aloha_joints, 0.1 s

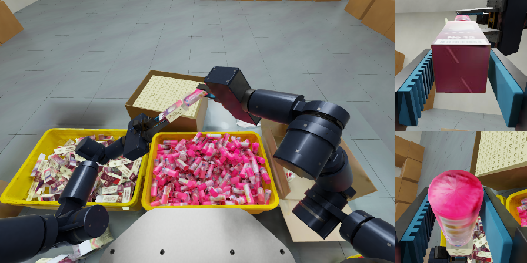R joints 144 -105 40 106 9 -86 -89, 554 -21 669, 70 59 -39, 4 -59 -81, 28. L joints -110 -108 75 -63 -102 90 96, 532 110 569, 16 -82 55, -99 -14 8, 34. Torso joints 94. Base. Camera 154 0 989, 61 0 -79, 0 -100 0
[-1.920, -1.879, 1.310, -1.108, -1.782, 1.576, 1.680, 0.37, 2.508, -1.836, 0.697, 1.844, 0.156, -1.493, -1.548, 0.31, 0.094, 0.000, 0.000, 0.000]

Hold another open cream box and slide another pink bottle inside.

[-1.920, -1.879, 1.310, -1.108, -1.782, 1.576, 1.680, 0.31, 2.499, -1.835, 0.687, 1.838, 0.146, -1.481, -1.545, 0.24, 0.094, 0.000, 0.000, 0.000]
